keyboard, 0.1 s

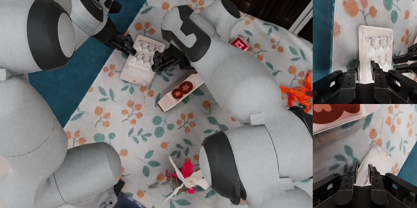R 10 1063 427, -55 82 -16, -78 -58 -23, 22. L -92 1064 484, 55 81 -20, 76 -58 -28, 22. Camera 1091, 0 96 27, 100 0 0

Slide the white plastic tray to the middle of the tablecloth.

R> r6 L> r5 x1
